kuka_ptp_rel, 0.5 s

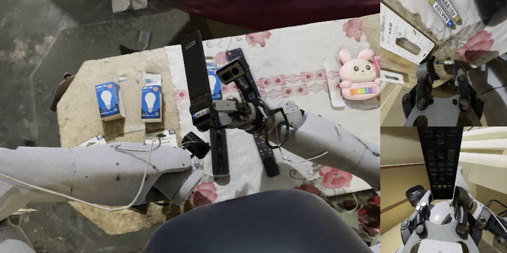R joints -40 -41 19 -99 90 -40 54, 361 -38 301, 7 75 66, 1 66 -75, 53. L joints -27 -75 36 -118 -34 36 -43, 253 50 36, 0 0 -100, -76 -65 0, 41. Camera 196 25 898, 23 -5 -97, -19 -98 0

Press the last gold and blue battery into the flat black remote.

R: GRIP(12.3)
L: PTP_REL {A1 -5.64, A2 17.53, A3 -0.58, A4 -9.30, A5 -6.00, A6 4.56, A7 0.51}
L: GRIP(0.0)
